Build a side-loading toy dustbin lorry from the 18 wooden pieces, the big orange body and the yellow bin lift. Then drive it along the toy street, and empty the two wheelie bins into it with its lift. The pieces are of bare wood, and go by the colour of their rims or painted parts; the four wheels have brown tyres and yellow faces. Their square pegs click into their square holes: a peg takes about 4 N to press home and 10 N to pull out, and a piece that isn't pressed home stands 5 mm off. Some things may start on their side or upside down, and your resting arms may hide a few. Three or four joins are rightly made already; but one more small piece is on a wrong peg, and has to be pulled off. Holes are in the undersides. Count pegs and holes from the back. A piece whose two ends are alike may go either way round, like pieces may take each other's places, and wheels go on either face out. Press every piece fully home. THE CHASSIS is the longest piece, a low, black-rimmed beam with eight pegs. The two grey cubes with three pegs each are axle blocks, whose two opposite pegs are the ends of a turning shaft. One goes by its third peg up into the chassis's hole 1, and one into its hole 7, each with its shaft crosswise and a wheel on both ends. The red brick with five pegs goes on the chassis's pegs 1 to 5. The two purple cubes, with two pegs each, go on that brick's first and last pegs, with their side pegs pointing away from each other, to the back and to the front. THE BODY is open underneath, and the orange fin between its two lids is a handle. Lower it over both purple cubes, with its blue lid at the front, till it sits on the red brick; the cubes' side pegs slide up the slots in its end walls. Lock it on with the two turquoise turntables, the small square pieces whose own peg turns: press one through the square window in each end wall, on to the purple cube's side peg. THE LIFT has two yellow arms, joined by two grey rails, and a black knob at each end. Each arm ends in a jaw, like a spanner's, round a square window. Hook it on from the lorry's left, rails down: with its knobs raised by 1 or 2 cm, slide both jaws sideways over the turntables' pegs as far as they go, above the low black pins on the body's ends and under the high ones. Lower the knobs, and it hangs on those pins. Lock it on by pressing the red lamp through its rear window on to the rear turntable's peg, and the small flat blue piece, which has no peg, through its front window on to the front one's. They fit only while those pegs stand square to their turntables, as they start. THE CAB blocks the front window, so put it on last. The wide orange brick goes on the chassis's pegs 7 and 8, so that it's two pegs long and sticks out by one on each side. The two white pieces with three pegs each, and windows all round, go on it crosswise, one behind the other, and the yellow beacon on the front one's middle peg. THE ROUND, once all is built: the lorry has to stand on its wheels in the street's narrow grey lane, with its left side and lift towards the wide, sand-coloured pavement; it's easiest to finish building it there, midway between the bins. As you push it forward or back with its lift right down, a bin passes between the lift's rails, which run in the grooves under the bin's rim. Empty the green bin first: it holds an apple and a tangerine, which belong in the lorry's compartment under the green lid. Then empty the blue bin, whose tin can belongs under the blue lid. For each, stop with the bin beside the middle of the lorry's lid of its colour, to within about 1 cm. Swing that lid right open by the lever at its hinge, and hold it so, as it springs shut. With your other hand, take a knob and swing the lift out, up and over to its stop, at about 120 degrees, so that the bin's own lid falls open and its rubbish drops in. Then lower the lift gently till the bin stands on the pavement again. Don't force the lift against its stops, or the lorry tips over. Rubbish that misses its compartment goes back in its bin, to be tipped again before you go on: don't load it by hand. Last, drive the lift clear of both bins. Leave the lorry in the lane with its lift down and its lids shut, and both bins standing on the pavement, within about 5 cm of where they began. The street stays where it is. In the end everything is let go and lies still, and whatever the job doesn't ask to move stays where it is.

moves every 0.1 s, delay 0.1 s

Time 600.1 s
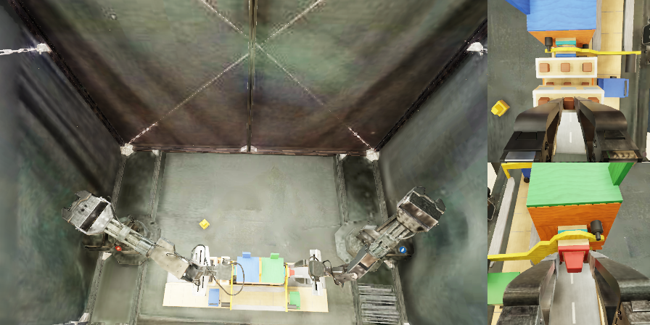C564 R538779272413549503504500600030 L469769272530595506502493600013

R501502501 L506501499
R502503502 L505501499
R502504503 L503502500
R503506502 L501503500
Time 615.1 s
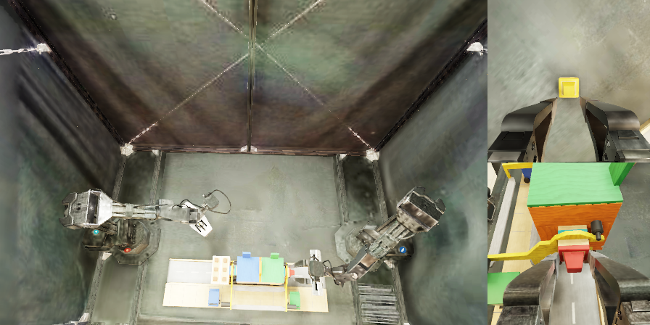C564 R538779272413549503504500600030 L453797322514598514430500571028

R502503502 L505509503
R502503501 L502508501
R502503502 L500507500
R501502501 L498508500
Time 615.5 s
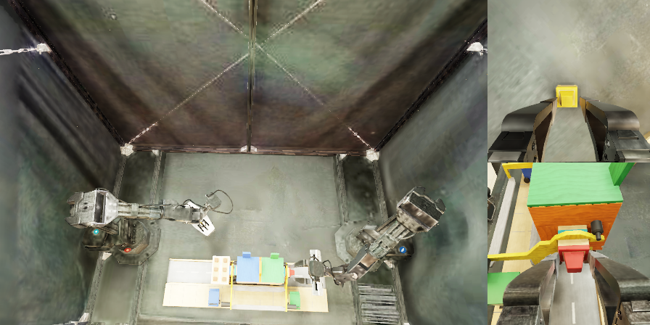C564 R538779272413549503504500600030 L455799323515598514430501572028

R502503502 L498509501
R501502501 L498510501
R502503502 L499508500
R501502502 L498505499
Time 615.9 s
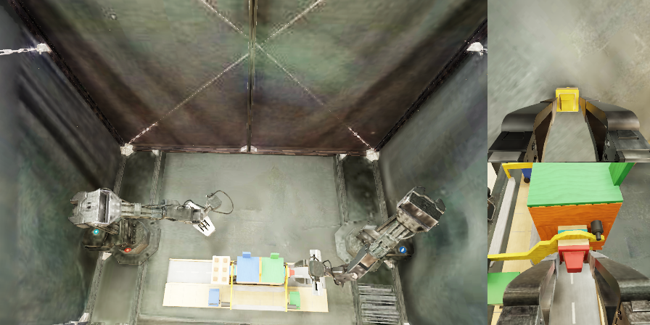C564 R538779272413549503504500600030 L455802323515598514430500572028

R501502502 L497504499
R502503502
R502503502 L498502500
R502503502 L498501499499498501472
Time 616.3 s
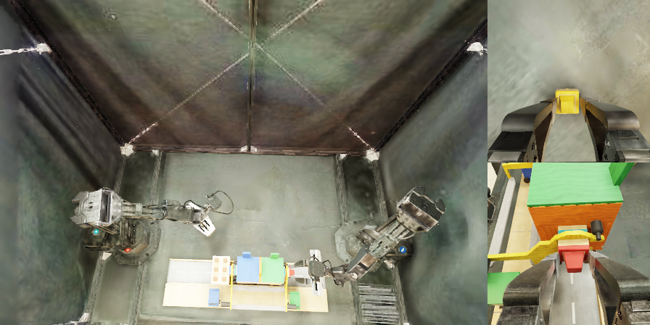C564 R538779272413549503504500600030 L455803323515598514430500572028

R502503502 L498500499499498500472
R502504502 L498501498499499501481
R502503502 L499500498499499500481
R502504502 L499501499499499500481
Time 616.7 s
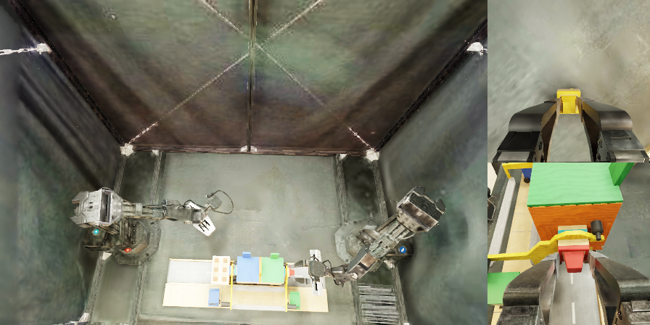C564 R538779272413549503504500600030 L455802323515598514430501571020

R502503502 L498501498
R502503502 L498501499
R502503501 L498501499
R502503502
R501502501 L498501498
R501503502 L497501499
R501503502 L498501498
R502503502 L498501498
R501502501 L499501498
R501502502
R501503503 L498501498
R502503502 L499501498
R502503502 L498501498
R502503502 L499501498
R502503502
R502503502 L499501499
R502503501
R502503502 L498501499
R502503502
R502503502 L498501498
R502503502 L498501498
R502503501
R502503502
R501503502 L498501498
R502502502 L499501498
R502503501 L501488498
R501503502 L503475499500500499490
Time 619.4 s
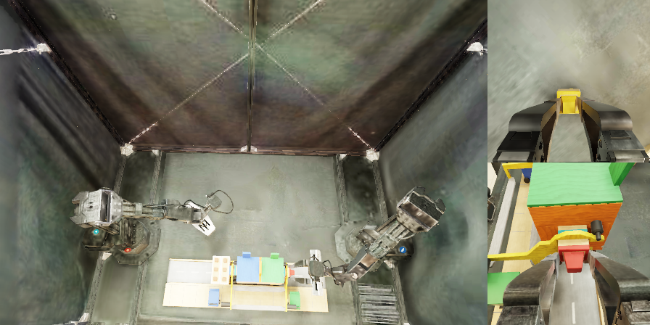C564 R538779272413549503504500600030 L455802323514598513429500571020

R502503502 L505460500
R501503502 L508452500501500496490
R502503502 L508446491501504497490
R502503502 L510441483501508497490
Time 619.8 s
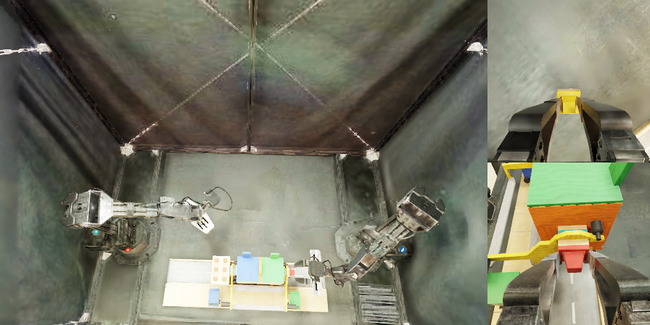C564 R538779272413549503504500600030 L455789323514598514429500571020

R502503502 L514452471502513497490
R502503502 L516464464503516496490
R501502501 L513477468503514497490
R501502501 L513479468503514496490
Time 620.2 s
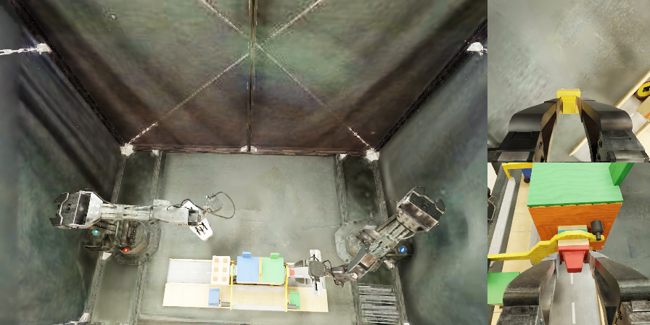C564 R538779272413549503504500600030 L457778312517598513442499581020

R501502503 L514479466503515497490
R502503502 L514480469502514497490
R501503502 L514481468502514497490
R501503501 L514480467502515497490
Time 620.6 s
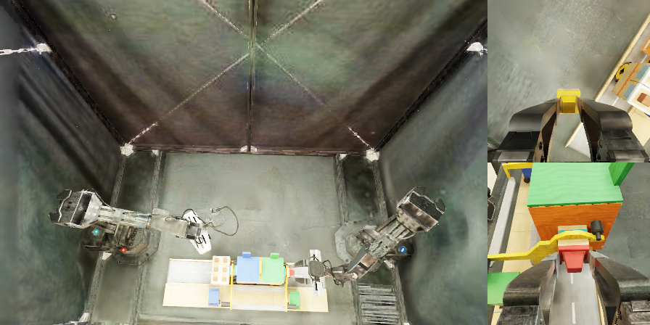C564 R538779272413549503504500600030 L460773302520597513455497589020

R502503502 L512481468502514497490
R501502502 L512480467502514497490
R502503502 L513479465502515497490
R501502501 L512481468502514497490
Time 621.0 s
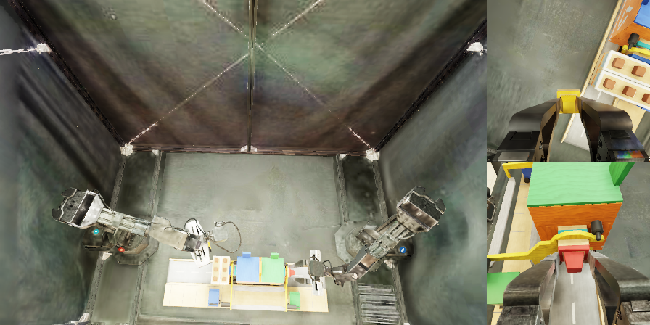C564 R538779272413549503504500600030 L464768291523597511471496596020

R502503502 L513480467502515497490
R502503502 L514478466502515496490
R502503501 L512480468502514497490
R502503502 L511484470502512497490
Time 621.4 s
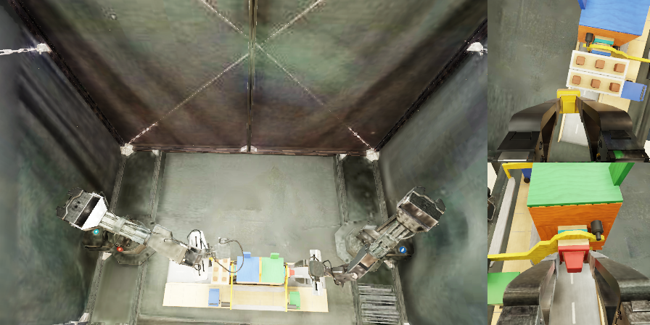C564 R538779272413549503504500600030 L467763281527596509487494599020

R501503501 L511487475501510497490
R501502502 L510489477501509497490
R501503502 L509490482501507497490
R501502502 L507495488500505497490
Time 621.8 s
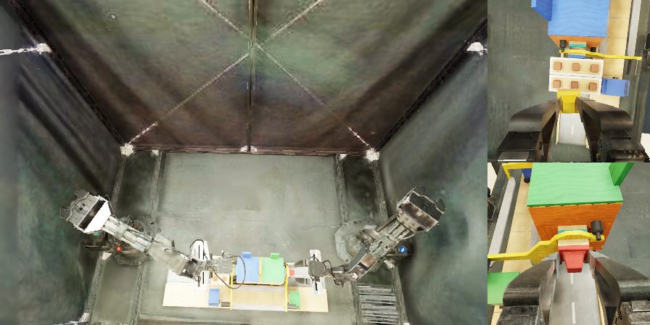C564 R538779272413549503504500600030 L469761274528596509497492600020

R501503502 L506499492500503498490
R501502502 L505502494500502498490
R502503502 L505503495
R502503502 L504503495
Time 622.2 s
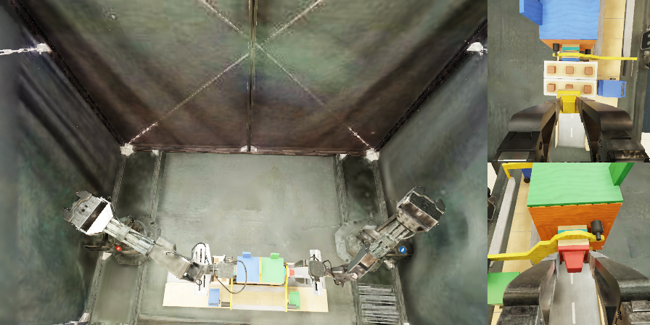C564 R538779272413549503504500600030 L470762273529595508499492600020

R502503502 L503504495
R501502502 L502503495500502499490
R502503501 L501501496
R501502502 L500499496
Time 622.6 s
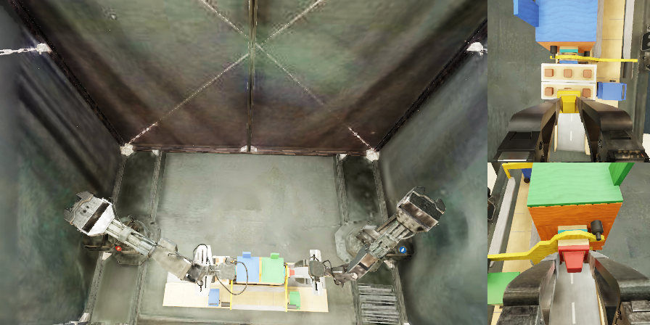C564 R538779272413549503504500600030 L471764272529595508500492600020

R502503502 L500498496
R501503502 L500498497
R501503502 L501497497
R502503501 L500497496
R502503502 L500497496
R502503502 L501497496
R502503502 L500498497
R501502501 L500498497
R502503502 L501498497
R502503502 L501498497
R502503502 L500498496
R502503503 L500497497
R502503501 L501497497
R502503502 L500497496
R501503502 L500498497
R502503501 L500497497
R501503502 L501497497
R501503502 L501497496
R502503502 L501497497
R502503502 L500497497
R501503501 L501497497
R501503501 L500497497
R502503502 L500497496
R501502501 L502501498
R501503502 L502506499500501498490
R501503502 L503507500
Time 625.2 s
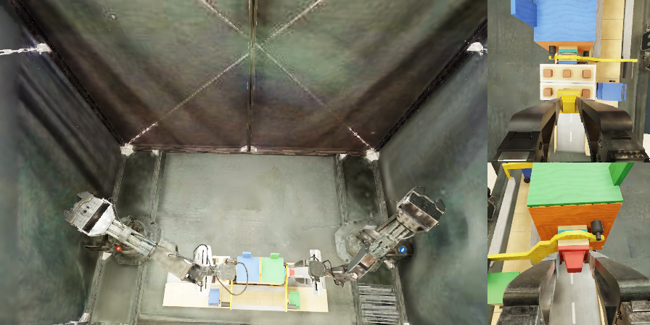C564 R538779272413549503504500600030 L471765272530595508500492600020

R502503502 L502506500
R502505502 L500506500
R502505503500501498490 L500506500
R503504500500500498490 L500504503
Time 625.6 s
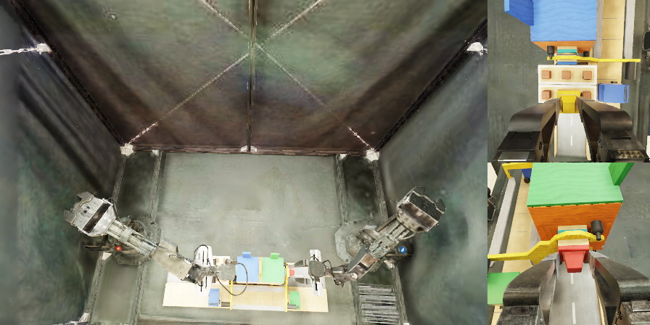C564 R538779272413549503504500600030 L471768272531595508501491600020

R503504497500498498490 L501501507501499500490
R503504496 L504498509
R503503497 L505497513501499499490
R502503496 L506497511
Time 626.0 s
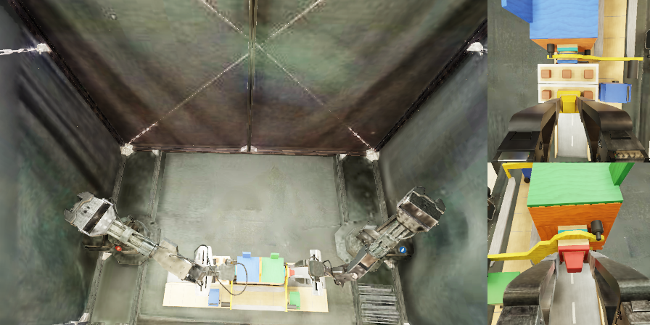C564 R538779272413549503504500600030 L471769273530595508502491600020

R502504497 L504497510
R502503498 L506497507
R501503500 L508497507
R501504503500501499490 L508497502500498498490
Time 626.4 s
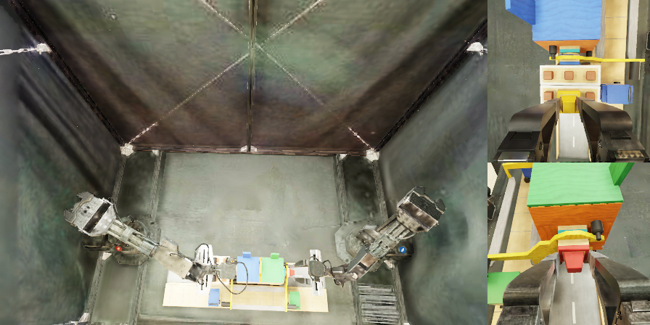C564 R538779272413549503504500600030 L472769273531595508502491600020

R502504503 L508497499499499498490
R502504503 L507496497
R502504503 L506495498
R502504503 L507494498
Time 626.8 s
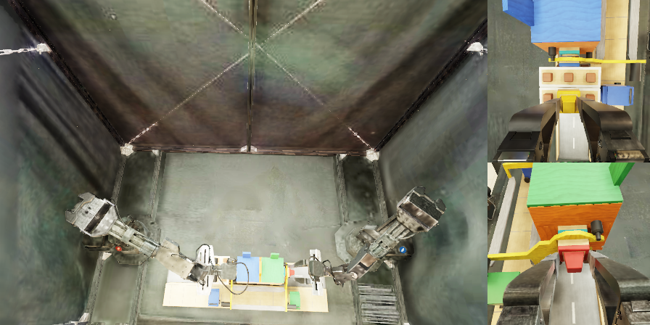C564 R538779272413549503503500600030 L472769273530595508502491600020

R502504503 L506495500
R502504501 L505497502500499499490
R502504500 L505498502
R502504501 L505496502
R503504500 L505496500496499501490
R504506502500500497490 L503496501493499505490
R504507504500501497490 L503497499491499507490
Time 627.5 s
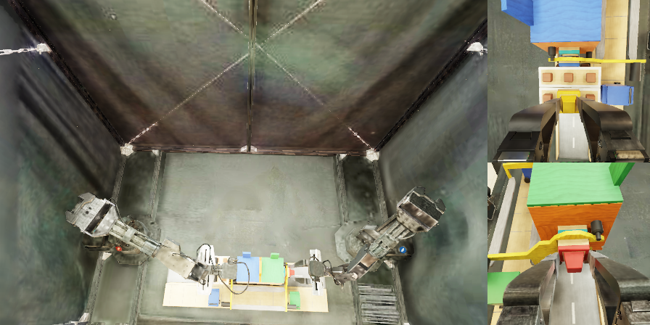C564 R538779272413549503503500600030 L473770273527596505502494600020

R505509505500501497490 L502497498491500507490
R504509505501501497490 L502497497494500504490
R504508505501501497490 L502496498497499501490
R504508504 L502496497
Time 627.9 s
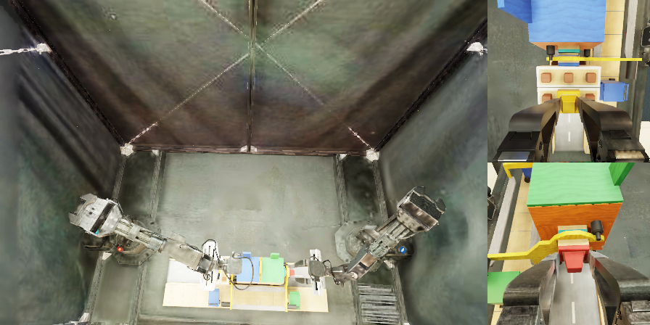C564 R538779272413549503503500600030 L473770273521598499502501600020

R504508504 L502496498
R504508504 L501497499
R504508505500501497490 L502496498
R504508505 L501497498
R504508505 L501496497
R504508504 L502496497
R504509505501501497490 L502496498
R504507504 L501497498
R504508504 L501497498
R504508504 L502496498
R504508504 L502497499
R504508504 L501496498
R504507504 L502497497
R504508504 L502497498
R504508504 L501496498
R504508504 L502496498
R504508504 L501497498
R504507504 L501497499
R504508504 L502496498
R504507504 L501496498
R504508504 L502496498
R504507504 L502496498
R503506503 L500500499499500500490
R502504503500501499490 L497505499500500502490
R503505503 L497507498502500504490
R503506503 L498508497505501505490
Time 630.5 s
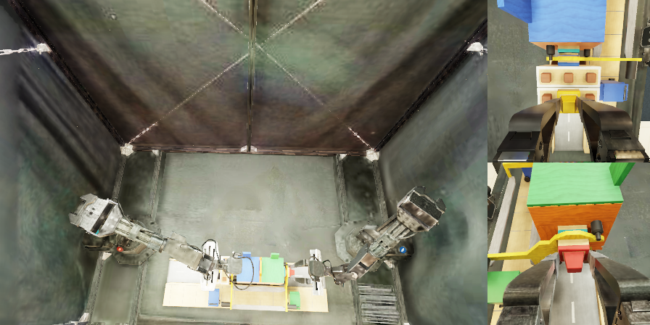C564 R538779272413549503503500600030 L473770273520598499502501600020

R503506504 L496509499501501505490
R503506504 L495507501496500504490
R503506503 L494507503494499503490
R503506503 L493507501496499499490
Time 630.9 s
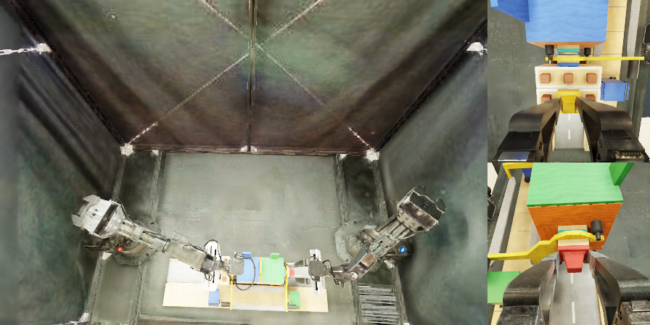C564 R538779272413549503503500600030 L473771273517598497502503600020

R503506503 L492508499499500495490
R503506502 L494506498502501498490
R503506504 L497506498505500503490
R503507504 L495506497504500504490
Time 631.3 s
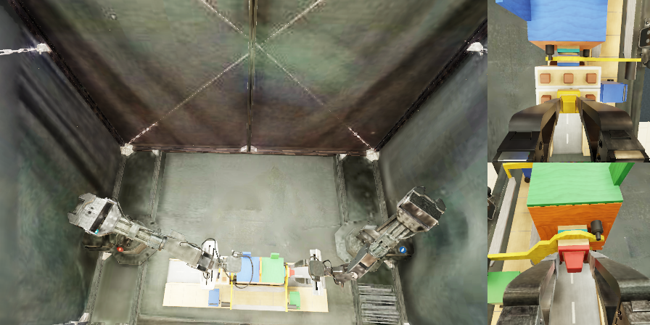C564 R538779272413549503503500600030 L473771273522598497501503600020

R503506504 L495507498503501504490
R503506503 L495507498502501503490
R503506503 L495507498
R503505503 L495507498501501503490
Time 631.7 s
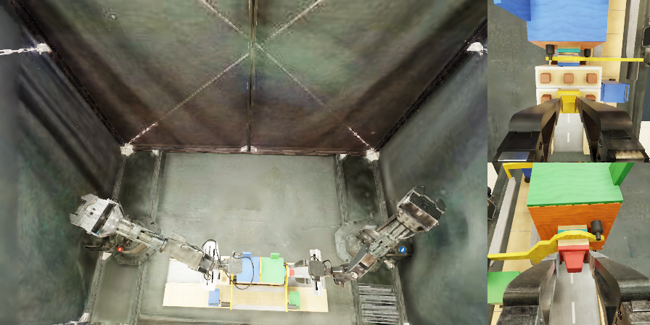C564 R538779272413549503503500600030 L473771273521598499501501600020

R503506504 L495506498
R503506504 L495506497
R503505503 L496506498
R503506503 L496506498
R503506503 L495506498
R503506504 L496506498
R503506504 L495506498
R503506503 L495507498
R503506504 L495507499
R503506503 L495506498
R503506504 L495507498
R503506504 L496505498
R503506503 L496506499
R503506503 L495506498
R503507504 L495506498
R503506503 L495506498
R504506504 L495506498
R503506504 L495506498
R503506504 L495507498
R503506503 L495507498
R503506504 L494508500501500503490
R503506503 L494511502501500503490
R503506504 L494512504502500504490
R504507503 L493514506502499504490
R503506503 L495512506502499504490
R503506503 L494512505502500504490
R503505503 L493512505502500504490
R503506502 L494512505502499504490
R503506503 L493512505502500504490
R503506503 L493512505502499504490
R503507504 L493512504502500504490
R503506504 L494512505502500504490
R503506503 L494512504502500504490
R503506503 L493512505502500504490
R503506503 L493512505502499504490
R503506503 L494512504502500504490
R503506503 L494512505502500504490
R503506504 L494512504502499504490
R503506504 L493512505502500504490
R503506504 L494512505502500504490
R503505503 L494512504502500504490
R503505502 L493512505502500504490
R503506503 L494512505502500504490
R503506504 L494512505502499504490
R503506504 L493512504502500504490
R503506503 L494512504502500504490
R504506503 L493513504502500504490
R503506503 L494512504502500504490
R504506503 L494512505502499504490
R503506503 L494512504502499504490
R503506503 L494511505502500503490
R501503503 L498500500500500500490
R499499501499501500490 L503488495498501497490
R499499502499501500516 L502490496499501498516
R500501503499501500516 L502492497499501498515
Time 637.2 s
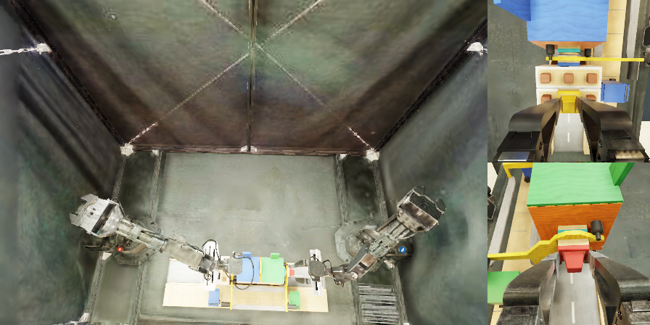C564 R538780272413549503503500600032 L473771273520598499501501600022

R499500501499501500514 L502492498499501498512
L502492499
L502493498
L502493498
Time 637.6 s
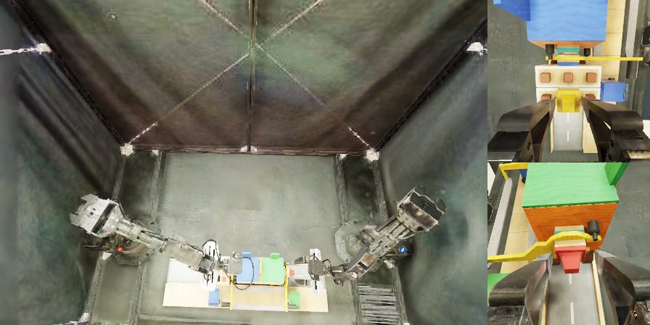C564 R538780273413549504505501600046 L473771273520598498501501600033

L502494498
L502493498
L502494498
L501493498
L502493499
R509494499501499500500 L501483497
R518488499501499499500 L501474499
R520478500499499497500 L502463498
R517473503497499495500 L502457498499500497500
R502471507493499493494 L511469487499500497500
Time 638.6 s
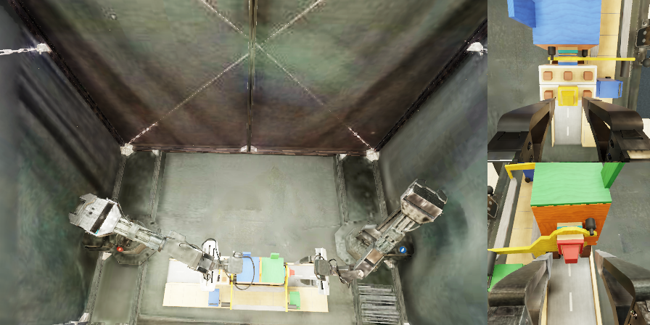C564 R544773273414551503503499600046 L473762273520598498501501600033

R490472509490499490494 L521481476500500496500
R485476511490500490500 L523493472
R484476511490500491495 L525497470500501497500
R483475508489499490500 L527495469500501497500
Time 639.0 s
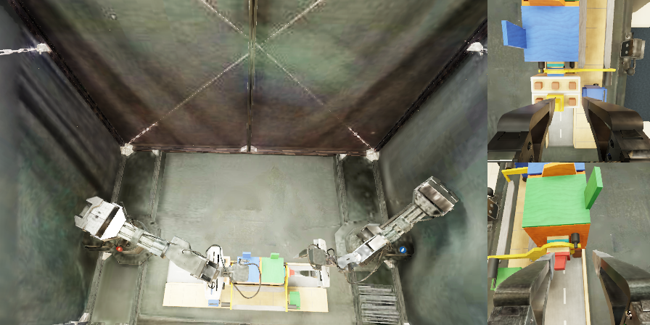C564 R540766278422562498502505600038 L480758265522597498502501600033

R482476508488500490500 L527495469500501497500
R481474509488501490495 L528494468499500497500
R481473508488500490495 L527493467499500496500
R482473508488500491500 L527492469500500496500
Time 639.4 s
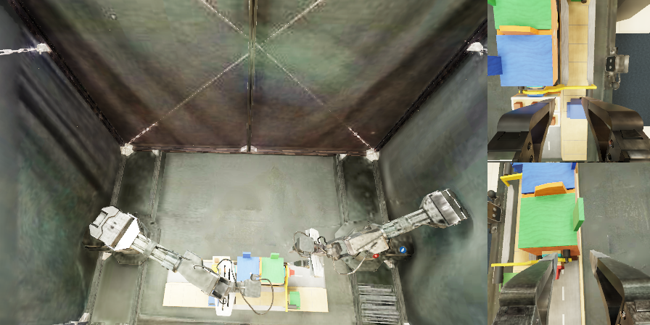C564 R535758283431572492502513599032 L490758254524597498502502600033

R482477507488500491500 L526502470500501496500
R481480506490500491500 L524511472500501497500
R482483504492500494500 L519512478500500497500
R486493501495499497500 L512514488
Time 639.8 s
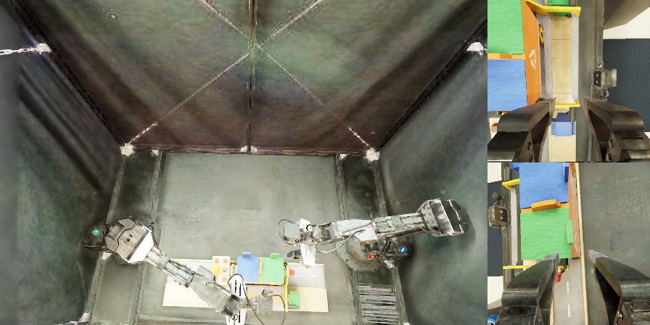C564 R530753287441579484505523597032 L498763245525597499502501600033

R489501498497499499500 L506513495499500497500
R490505497 L503514500
R491502497 L501515501
R492501498 L501512502
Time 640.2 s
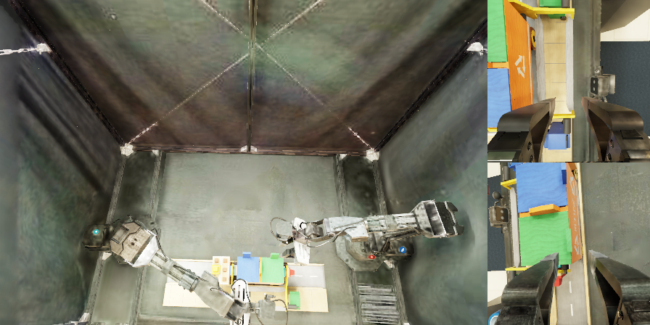C564 R527756287444581482506525597032 L499769243527596498503502600033

R494499498 L502508503
R496498498 L503506503
R498498499 L502506503
R498498498 L502506503
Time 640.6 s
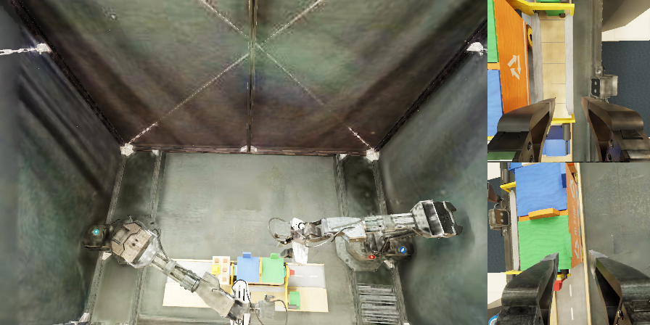C564 R526756287443580482506525597032 L500773243527596498503502600033

R498498498 L503506503
R498498498 L503504503
R499498498 L503501504
R498498498 L502499504
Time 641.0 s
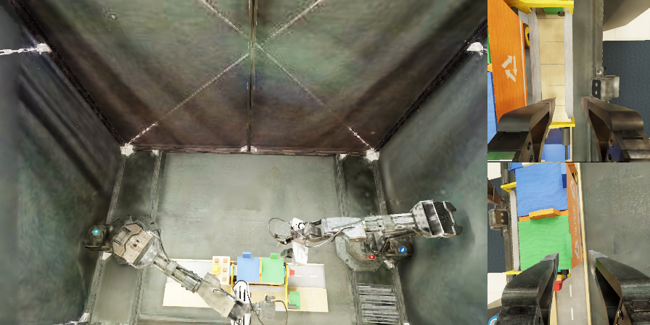C564 R526756287443580482506525597032 L500775243527596498503502600033

R498498498 L502498504
R498497498 L502497505
R499498499 L501498505
R499497498 L502497504
R498498498 L501497505
R498497499 L501497504
R499497498 L502497504
R499498499 L501496503
R498498498 L501497504
R498498498 L501497504
R498499499 L502497505
R498497499 L501496503
R498497498 L501497503
R498497499 L501495503
R499498499 L502497504
R498498498 L501495502
R499498499 L501496504
R498498499 L502495503
R498498498 L501497504
R498497498 L501495503
R499499498 L501495503
R499499499 L501495503
R499498498 L501496503
R496502495499498501500 L502495503
R495507492 L501496503
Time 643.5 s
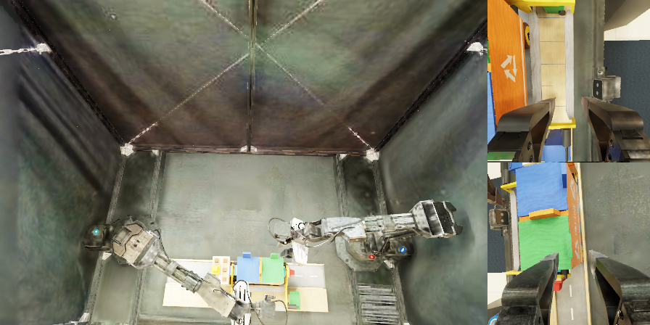C564 R526757286443580482505525597032 L500776243527596498503501600033

R493509492499498502500 L501495503
R493510490499497502500 L501496504
R493511490499497502500 L501496502
R493511491 L501495502
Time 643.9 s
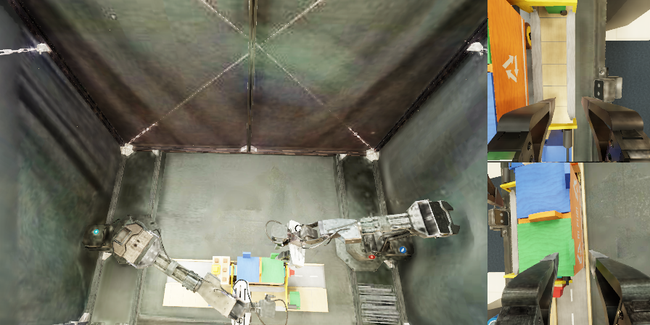C564 R524760285443580481504526597032 L500776244527596498503501600033

R496507493 L500495500
R497502495 L500494499
R499500496499499501468 L501495501
R499499497499499501468 L501495500
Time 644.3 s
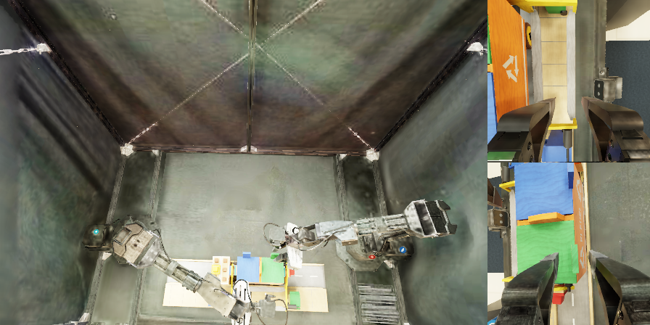C564 R523762284443580480503526596017 L500776244527596498502501600033

R499499497500499502483 L501494500
R499497497499499502495 L500496500
R500499497499499501495 L500495500
R499498497499499501495 L501494501
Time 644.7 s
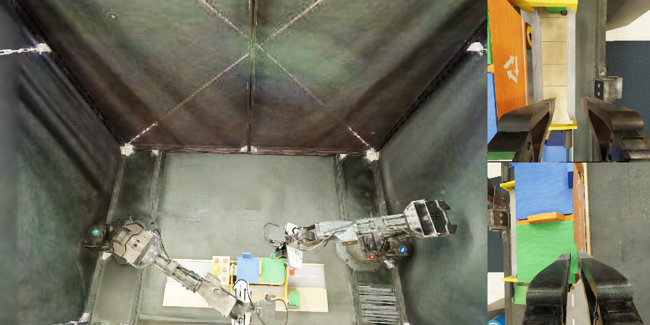C564 R523762284443580480503526596006 L500776244527596498502501600033

R508498497 L501495501
R516496497499499502495 L500494500
R523496497 L500494500
R525496496 L501495500
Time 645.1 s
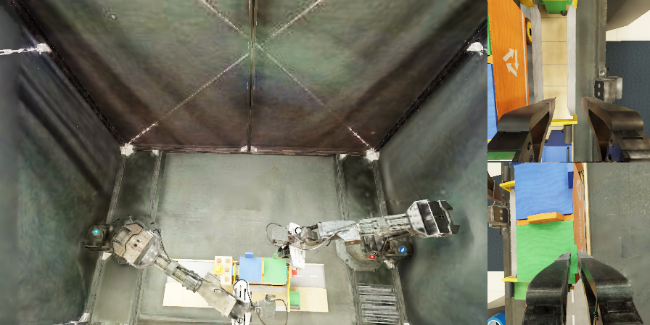C564 R527763284443580480503526596006 L500776244527596498502501600033

R527497496 L501494500
R526498496 L500494500
R517498497 L500494500
R515498496 L501494500
